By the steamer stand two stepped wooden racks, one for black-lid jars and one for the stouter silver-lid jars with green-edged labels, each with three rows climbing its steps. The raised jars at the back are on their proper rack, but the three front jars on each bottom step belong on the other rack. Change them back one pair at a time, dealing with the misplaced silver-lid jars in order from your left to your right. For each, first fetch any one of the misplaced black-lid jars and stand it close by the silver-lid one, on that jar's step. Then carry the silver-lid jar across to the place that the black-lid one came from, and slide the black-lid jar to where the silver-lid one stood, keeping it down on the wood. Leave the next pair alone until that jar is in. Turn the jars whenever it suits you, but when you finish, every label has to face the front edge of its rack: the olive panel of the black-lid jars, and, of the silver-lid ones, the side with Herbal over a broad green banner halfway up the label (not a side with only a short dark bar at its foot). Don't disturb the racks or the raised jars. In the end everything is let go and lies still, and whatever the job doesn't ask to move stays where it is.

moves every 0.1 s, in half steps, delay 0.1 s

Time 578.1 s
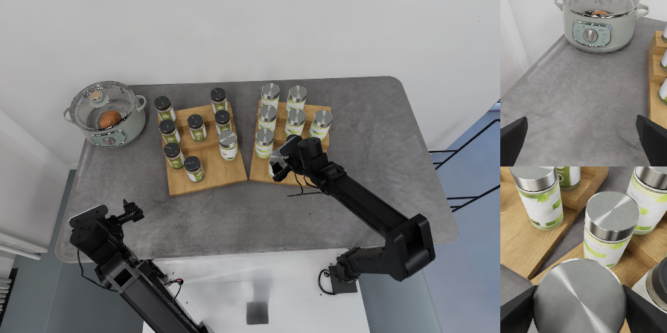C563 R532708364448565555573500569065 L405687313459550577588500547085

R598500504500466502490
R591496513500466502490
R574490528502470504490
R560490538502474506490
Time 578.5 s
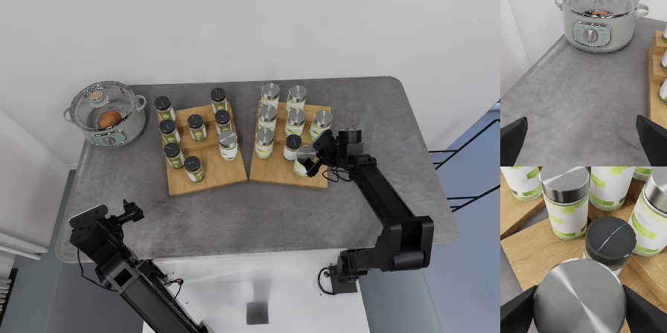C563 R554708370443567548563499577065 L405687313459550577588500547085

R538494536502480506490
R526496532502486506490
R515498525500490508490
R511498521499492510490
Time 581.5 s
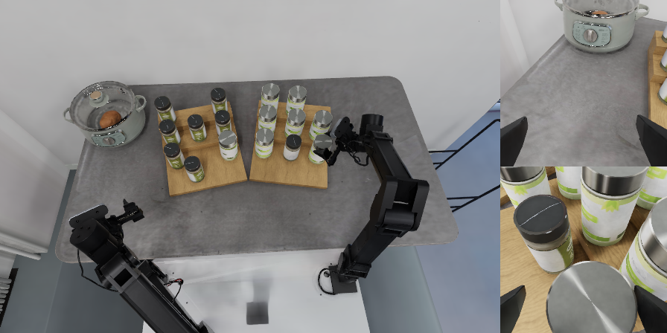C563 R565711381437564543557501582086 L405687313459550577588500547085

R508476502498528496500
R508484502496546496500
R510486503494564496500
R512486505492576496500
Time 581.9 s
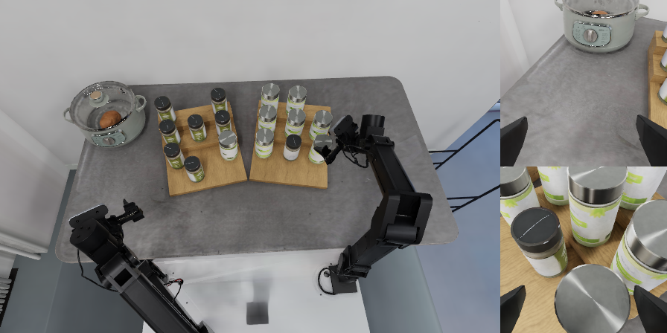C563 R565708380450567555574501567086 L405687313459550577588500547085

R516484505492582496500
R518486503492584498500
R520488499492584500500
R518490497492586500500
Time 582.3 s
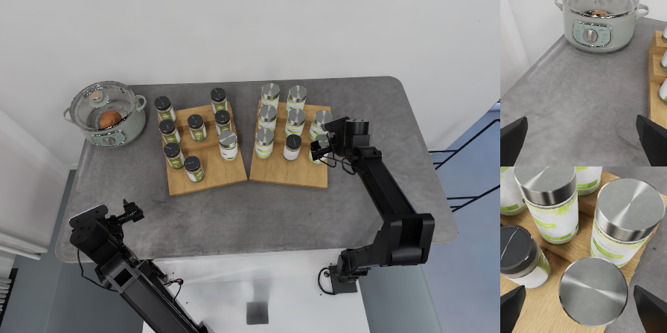C563 R566705379482572567597500526086 L405687313459550577588500547085

R519492491490586501500
R517488489492586502500
R515492489494584502500
R513494487494582502500
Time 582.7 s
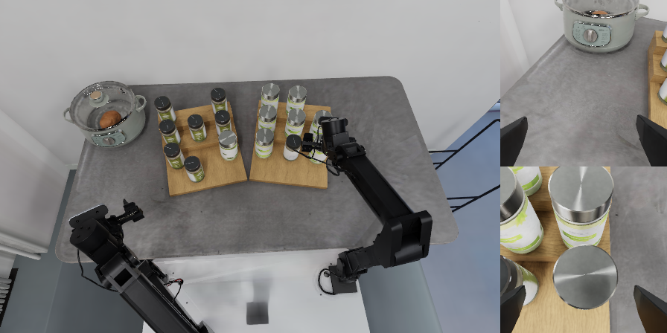C563 R566704377515577562597500477086 L405687313459550577588500547085

R511496489496570502500
R509496488498558502500
R504496492500540500500
R502496494502528498500
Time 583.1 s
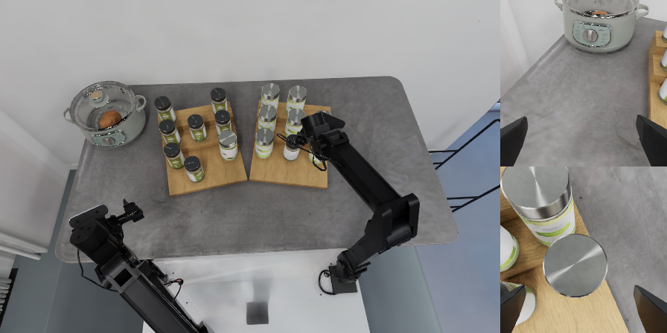C563 R566705374532580550584500446086 L405687313459550577588500547085

R504494498502516496500
R508492502504510496500
R510492505504506494500
R508492504504504494500
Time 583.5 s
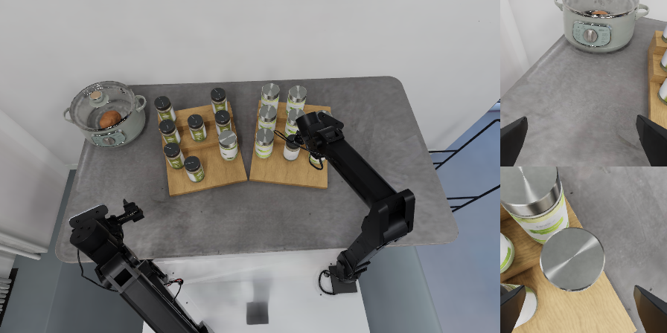C563 R565705374534581548581501442086 L405687313459550577588500547085

R508492504504504494500
R508492504504504494500
R506494504
R504496502
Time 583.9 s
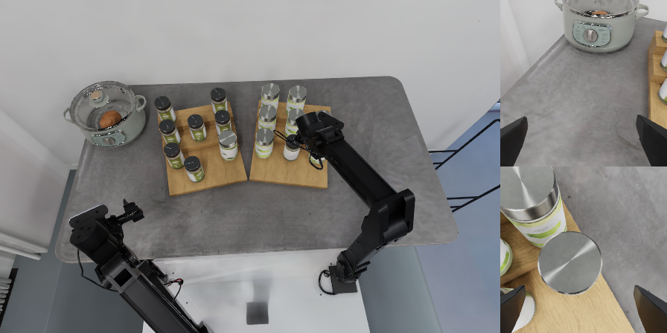C563 R566705374536580549580500441086 L405687313459550577588500547085

hold
hold
hold
R503502514
R506504526
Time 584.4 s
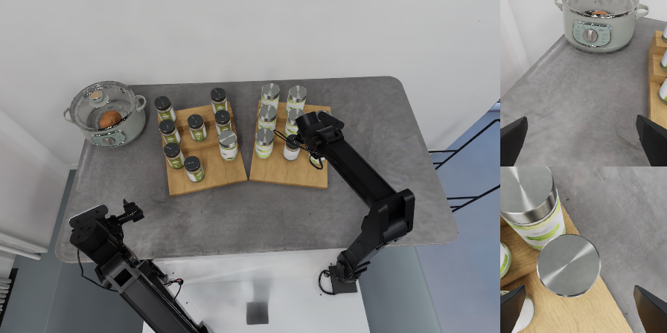C563 R566704375537579549580500440086 L405687313459550577588500547085

R512518539
R513530545
R508544533
R501548518
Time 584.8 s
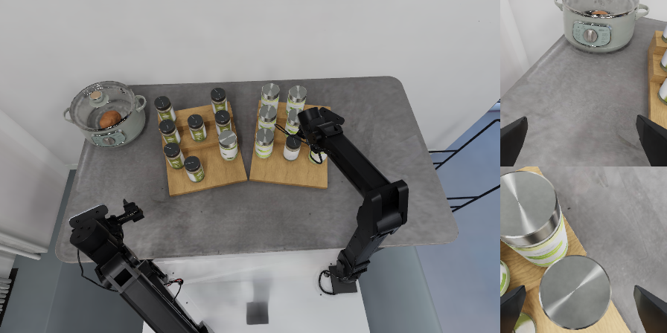C563 R569709382538578549579500439086 L405687313459550577588500547085

R498542506
R498534502
R498518500
R498508500
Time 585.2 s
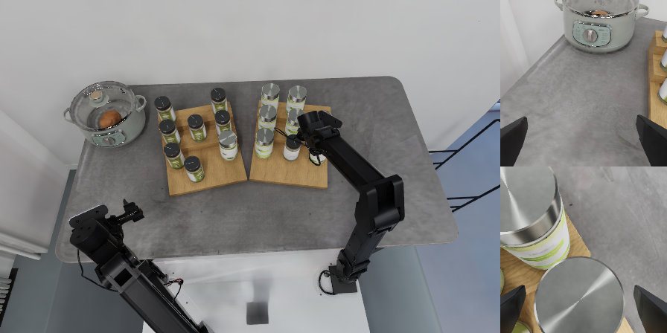C563 R569714383538578549579500439086 L405687313459550577588500547085

R498504500498498502460
R498502498498498502460
R498504498498498502460
R498504498498498502460
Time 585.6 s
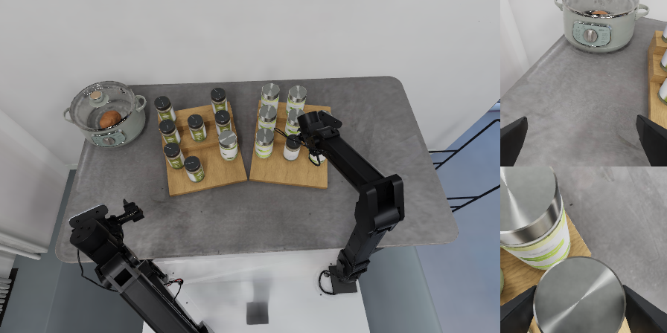C563 R569714383538578549579500439065 L405687313459550577588500547085

R500494500498494502460
R502484502498490502460
R498480504498472500490
R496474506500458498490
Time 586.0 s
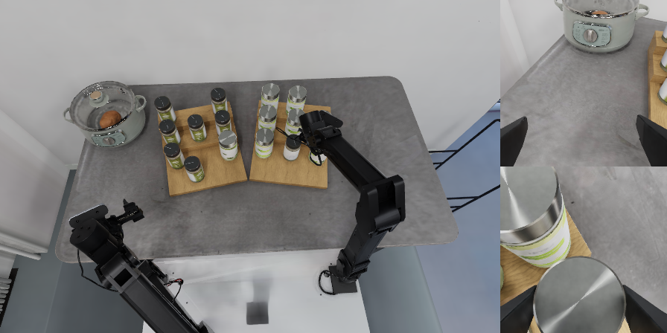C563 R569713383534580550583500445065 L405687313459550577588500547085

R491480510502440498490 L512504507
R489490509502428498490 L521508515
R485492509504422498490 L535516526502492500500
R487490509506448498490 L523512519504488500500
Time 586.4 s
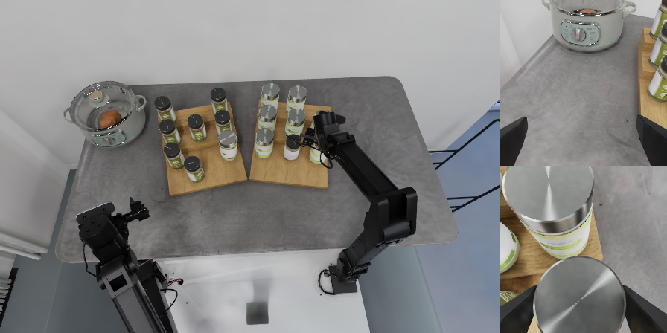C563 R569712383512581558598500481065 L412689317465551579591501540085

R485488509506446500490 L527514526508480502500
R484490507506434500490 L555524545512480505500
R484490505506424500490 L579532559516480507500
R480488503506420500490 L579526561522476507500
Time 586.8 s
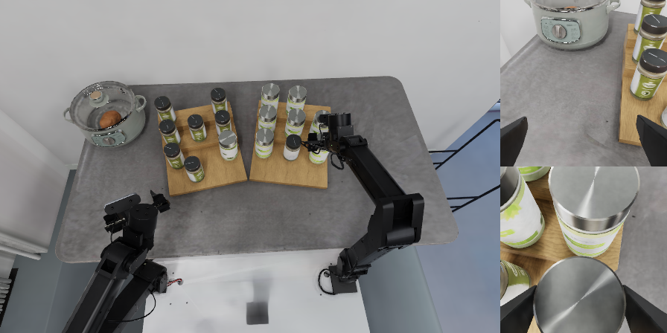C563 R568712383490581558599500517065 L425695325459547578590504544085

R480490503506420500490 L582524565526478506500
R480490501506428500490 L588524567524482503500
R480490499506438502490 L590524567524484503500
R482492499506452504490 L588522565522486505500
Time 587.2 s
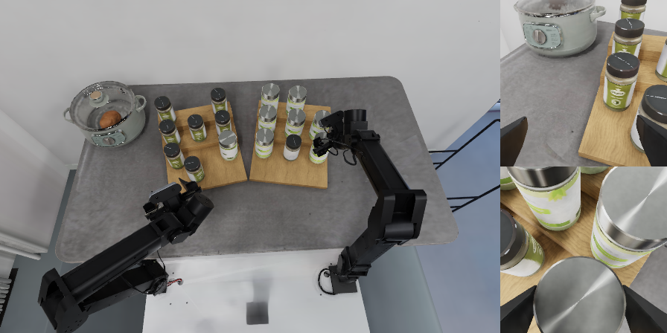C563 R566712383467581549583500555065 L443702338450537578585503553085

R484494499504464504490 L583522561520488507500
R486502501504478504490 L567516550516492505500
R488508501504488504490 L554514541512494505500
R490508501506494504490 L537508526508496504500
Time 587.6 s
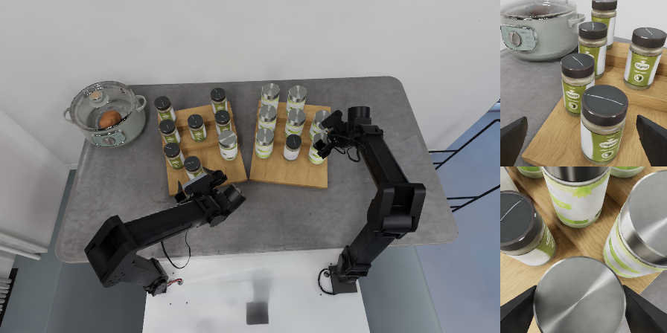C563 R566714383461581544575500566065 L458706349446530579583500556085

R490508503506496506490 L521504515504496504500
R494504500504496506524 L506500506502498506500
R500506494502496504524 L498500500502498508500
R500506492500496502520 L496500498502498508500
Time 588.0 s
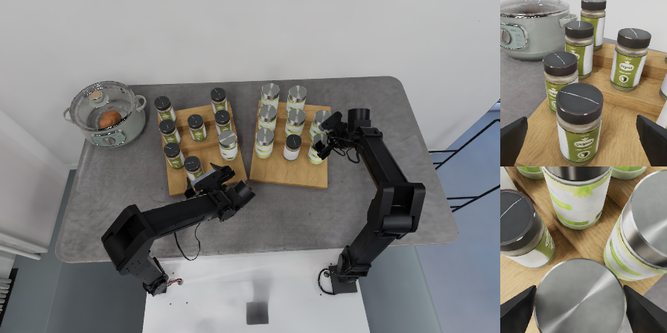C563 R566715383460580545575500566085 L461707351446530579582498557085

R496500496 L494498498502498508500
R492498498 L496498498500500506500
R492498498 L496498498500500506500
R492498498
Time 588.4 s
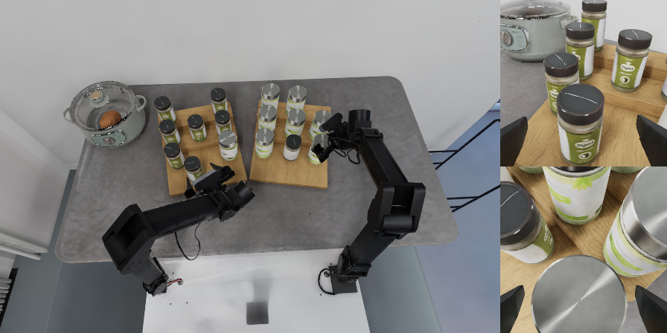C563 R566715383461580545575500566088 L461707351445529579582499558085

R492498498
R494498498
R496498498
hold
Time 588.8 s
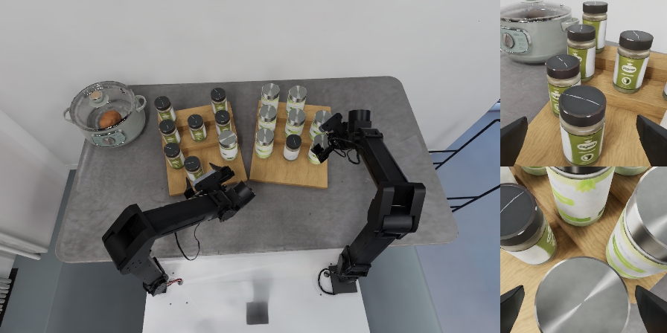C563 R565715383459580544574500567088 L461707351445528578582500558085

hold
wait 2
R500490500 L498514506
R502478500 L493528510
R500460494 L487560523
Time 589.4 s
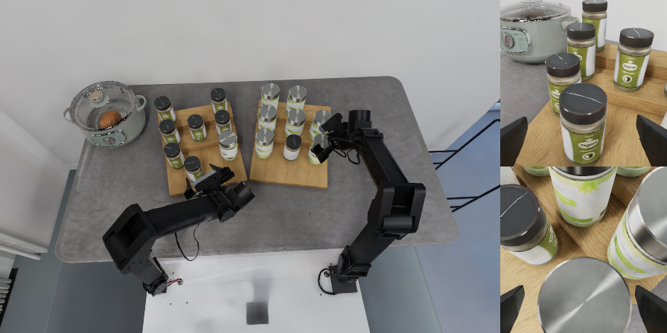C563 R565714382459580544574501568088 L460710351444528578582502558085

R501448488 L482582535
R487456481500494500500 L481586543
R475470477498492502500 L483576547502502494500
R447486479498488502489 L485554545504502494500
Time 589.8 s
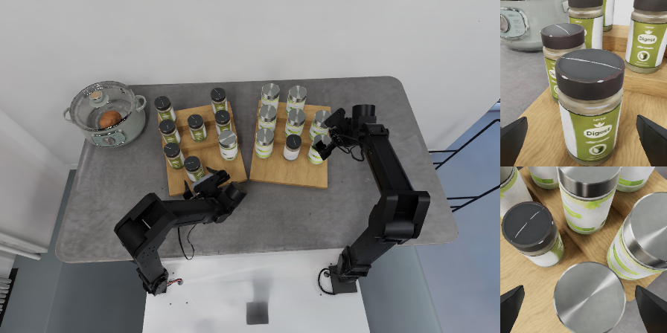C563 R564706380458579544572500569088 L454726358442527577581503559085

R425492484500484500489 L488538541502504494500
R424498496500486500493 L492520534502504494500
R436504504500490498500 L494514528502504494500
R459504510 L501508516502504496500
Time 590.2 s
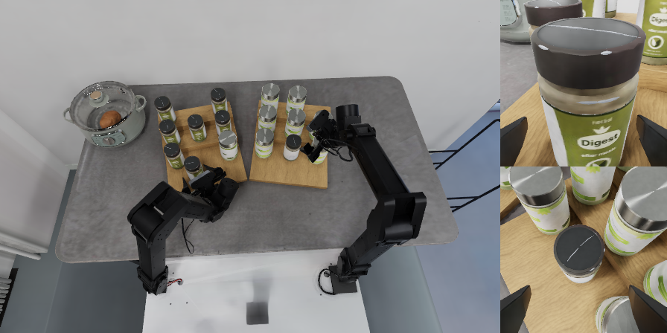C563 R549705377452579538563501578077 L451731363443527577581502559085

R475502509 L504504508
R491498510 L506500502500504496460
R500498508 L506500500500502496460
R504500506 L506500502500502496460
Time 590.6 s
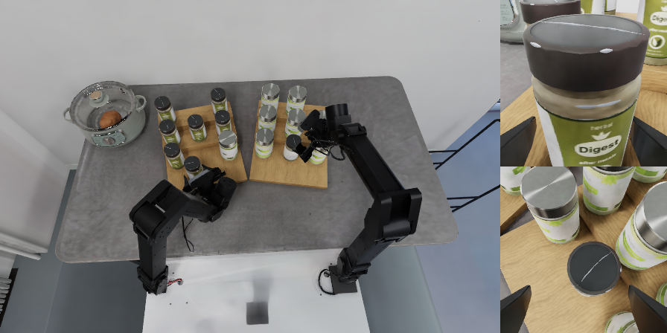C563 R545706377452579538562500578077 L451732364443527578581502559057

R504500506 L506500502500502496460
R504500506 L508502506500506496460
R504500506 L507506512500510496460
R502498504 L516504529500528496490
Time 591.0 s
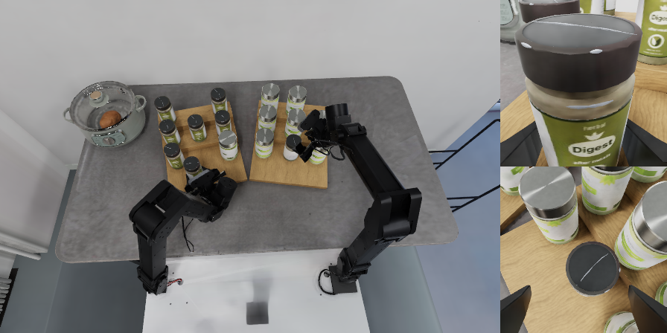C563 R546706378453579538563500578077 L451732364444527579582502558057

L522504541500546496490
L531502554500564496490
L539500560498576496490
L543500557498574498490
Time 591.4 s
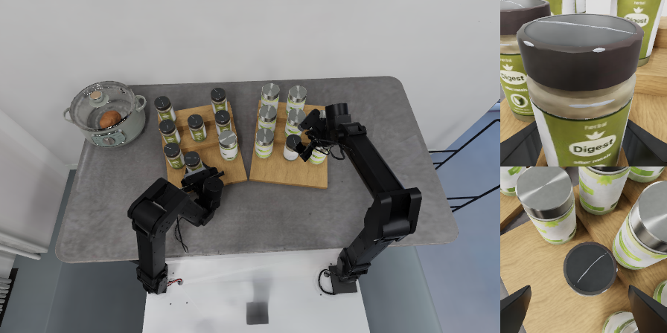C563 R546706378453579539563500577077 L452732372469527591595501532057

L543500551500568500490
L540500542500544500490
L532500536500524498490
L524500527500512498490
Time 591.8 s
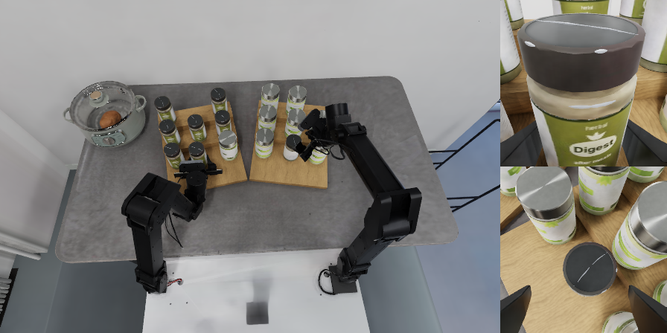C563 R546705378453579539564500577077 L457732381494527596600501506057

L521502521500508498490
L515502517500506498490
L511500513
L508502504498506498526
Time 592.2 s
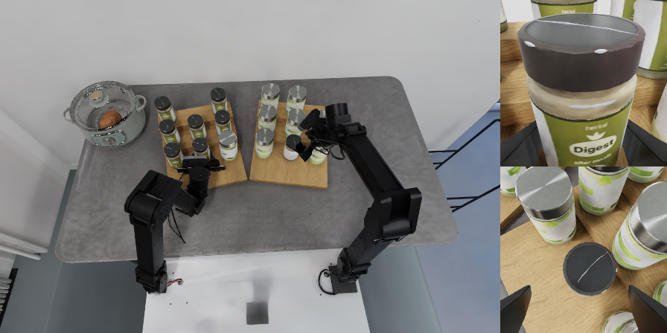C563 R546705378453579539564500577077 L459732384495527596600501505057

L506504498498506500526
L506502498500504498522
L506496500
L506494500
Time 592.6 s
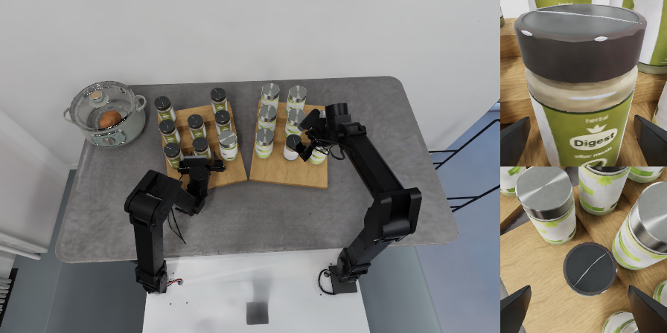C563 R546705378453579539563500577077 L459733384496529596600501504082

L506494500
L506494502
L506496502
L504498500
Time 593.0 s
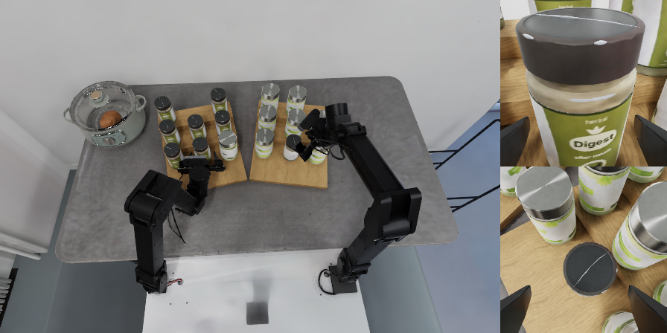C563 R546705378453579539563500577077 L459732384497528596600501503082

hold
hold
hold
R493504510 L500494492
R487508521 L501488482
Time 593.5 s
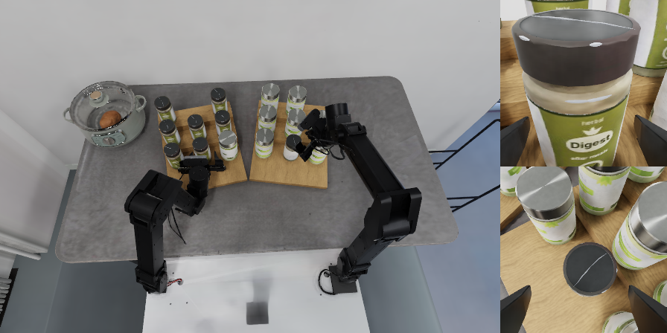C563 R546706379453579539564500577077 L459732383497528596600500503082

R480522531 L502466468
R476530537 L500452460
R484540527 L499430452498498502507
R493542516 L497416446494498502507
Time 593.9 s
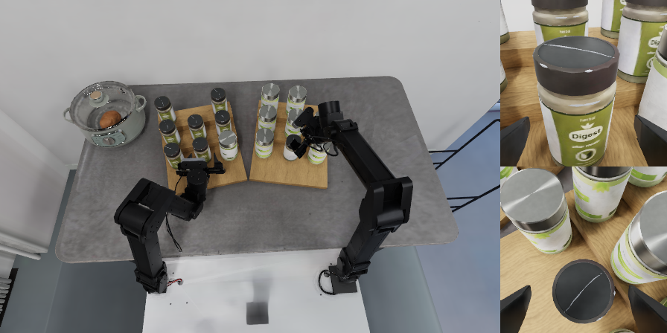C563 R541711384453580538563500578077 L460723376499527596600500501085

R500536506 L491414443488496501500
R500532502 L485424441484496503500
R500516500 L474446438482496505500
R500506500 L466458438484496503500
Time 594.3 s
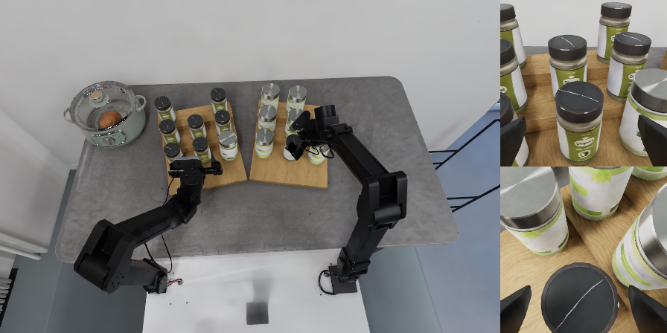C563 R541716385453579539563500577077 L459706367499531595600499502088

R500500500500500502460 L446472427484496503500
R500500498500500502460 L431476416484498503500
R500498498500500500460 L427488416482498503500
R500496500500500500460 L433498420482500503500
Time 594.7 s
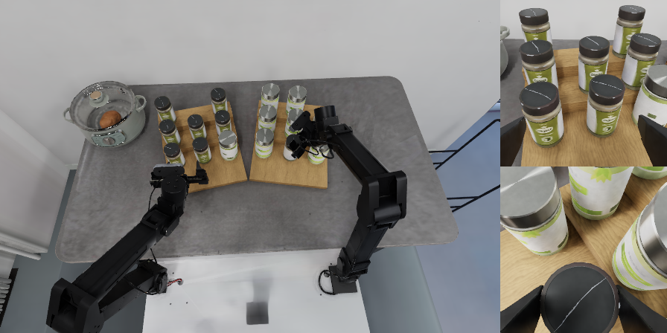C563 R541716385453579539563500577056 L446698351496539592600499505088

R500486498500500500460 L444504433486502503500
R500476498500500500460 L455504443490502503500
R498468500 L472502462494502502500
R498464502 L481500475
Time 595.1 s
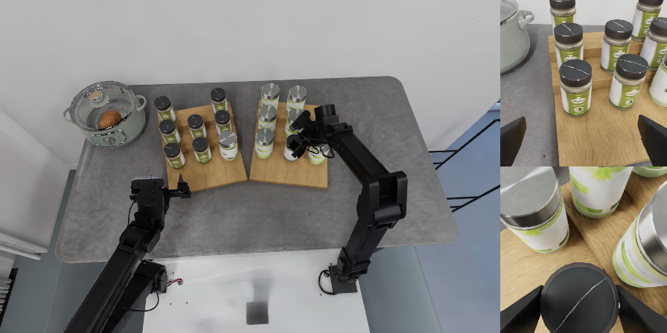C563 R542714385454580538564500577056 L437698341495544590600499506088

R498474502 L493500488
R498486500 L498498494
R498492500
R498490502 L500496498
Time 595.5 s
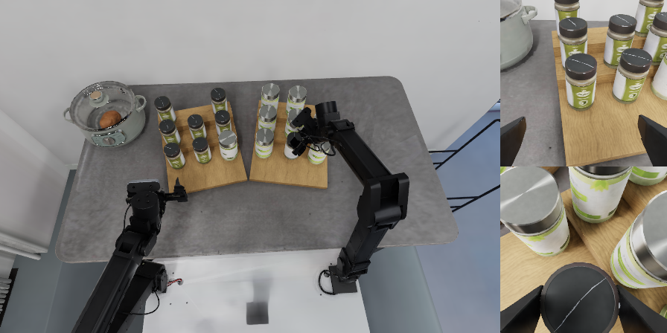C563 R541712385454580538564500577056 L436698339496545589600499505088

R498492502 L500496498
R498490502 L500496498
R498492502
R498494502
R498496502
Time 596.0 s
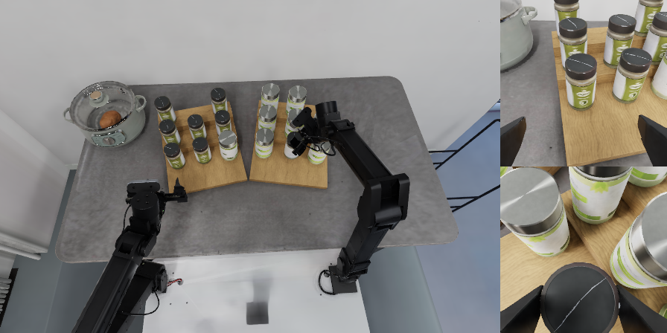C563 R541711385454580538564500577056 L436698339496545589600500505088

R498496502
hold
hold
hold
hold
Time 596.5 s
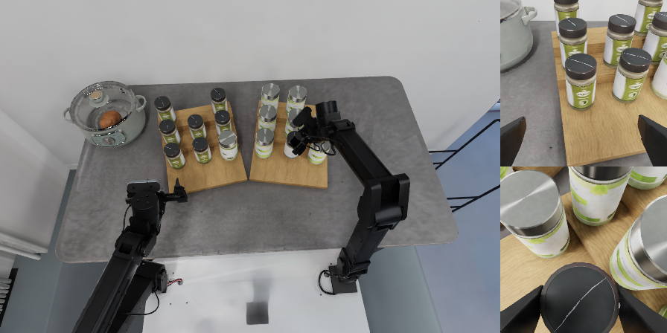C563 R541711385453580539564500577056 L436698339496545589600500505088

hold
R492500492
R485500485500502502490
R468498468498516500490
R455500455496530500490
R441500448498546500490
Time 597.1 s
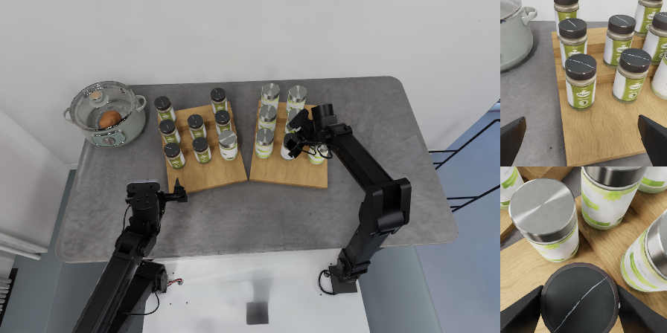C563 R535709379455579542569501573056 L436698339496545589600500505088

R439500452500556500490
R434502462498562500490
R430504472498564500490
R427504482500566498490
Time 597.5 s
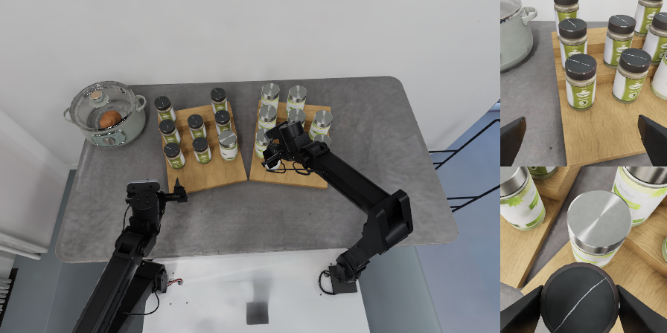C563 R518709369470579553588502548056 L436698339496545589600500505088

R428504490500566498490
R430504494500566498490
R432506496500566496490
R440506500500558494490
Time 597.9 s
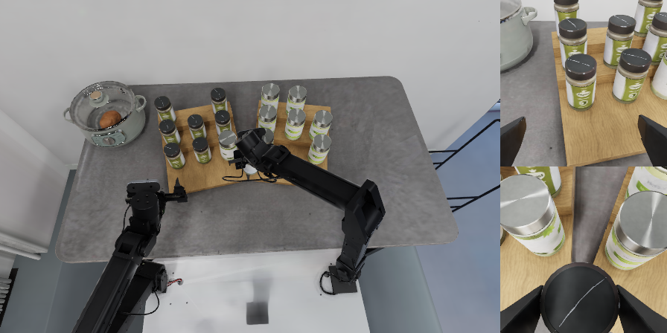C563 R502708367486580559598503518056 L436698339496545589600500505088

R448506503500550492490
R458508506503532490490
R467512508505518490490
R477514511505510488490
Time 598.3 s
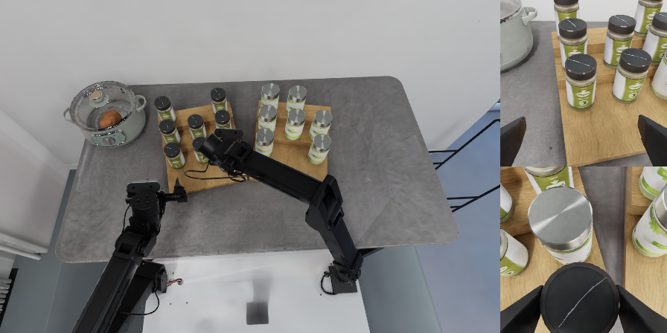C563 R487709367499580560600504496056 L436698339496545589600500505088

R481514513505506488490
R495522510505506488490
R506528508505504488490
R512526509505504490490
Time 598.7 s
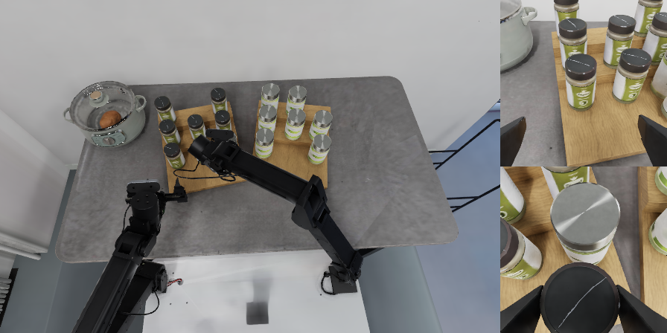C563 R481712368501581559600504494056 L436698339496545589600500505088

R514526509505504490490
R516524509505504490490
R516520507505504490490
R512516505505504490528
